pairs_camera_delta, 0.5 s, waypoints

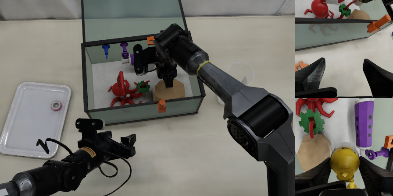R 52 -100 822, 1 13 99, -7 -99 13, 52. L -76 108 742, 45 -23 86, 89 4 -45, 73. Camera 852, -1 -40 -92

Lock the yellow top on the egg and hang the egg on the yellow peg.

R: position x=+20 y=-2 z=+33 rotation rx=-2.5 ry=+1.0 rz=-0.5 grip=-41 | L: position x=-9 y=+6 z=+11 rotation rx=+6.1 ry=-6.2 rz=+22.6 grip=-1
